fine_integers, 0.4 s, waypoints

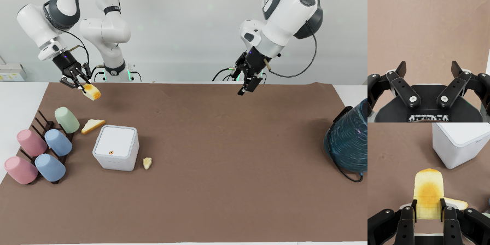R 364 -429 188, 37 51 -78, 81 -59 0, 31. L 451 176 289, 3 -34 -94, -100 -8 0, 87. Camera 1057 -55 879, -59 4 -80, 2 100 3
36395,-42925,18784,-24109,-12318,-8476,3119,45140,17565,28887,21251,-19520,3712,8670

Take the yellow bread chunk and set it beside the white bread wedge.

34717,-46346,13045,-24522,-11900,-8452,8,45138,17565,28883,21249,-19521,3710,8716
